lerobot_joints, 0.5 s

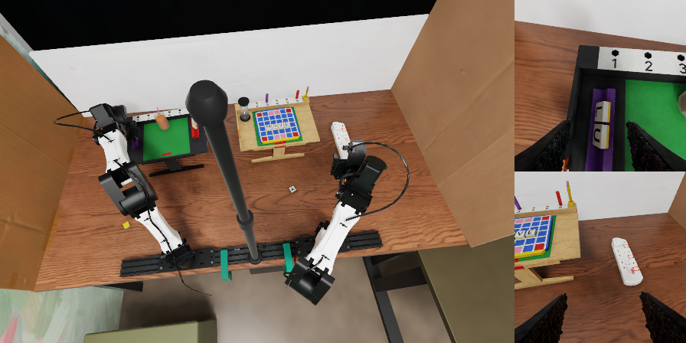R joints -41 37 37 -28 -31 -15, 244 -343 250, 90 -12 -41, -12 -99 1, 62. L joints 25 111 96 -33 11 13, 492 451 203, 68 12 -73, 14 -99 -3, 46. Camera -194 -10 1011, 48 -3 -88, -10 -99 -2
{"right_j1.pos": -40.7, "right_j2.pos": 37.0, "right_j3.pos": 36.7, "right_j4.pos": -28.0, "right_j5.pos": -30.6, "right_j6.pos": -14.9, "right_grip.pos": 65, "left_j1.pos": 25.5, "left_j2.pos": 111.3, "left_j3.pos": 96.4, "left_j4.pos": -32.6, "left_j5.pos": 11.3, "left_j6.pos": 13.5, "left_grip.pos": 48}

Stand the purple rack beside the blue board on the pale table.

{"right_j1.pos": -40.7, "right_j2.pos": 37.0, "right_j3.pos": 36.7, "right_j4.pos": -28.0, "right_j5.pos": -30.6, "right_j6.pos": -14.9, "right_grip.pos": 66, "left_j1.pos": 25.4, "left_j2.pos": 111.4, "left_j3.pos": 97.5, "left_j4.pos": -33.2, "left_j5.pos": 12.1, "left_j6.pos": 14.7, "left_grip.pos": 49}
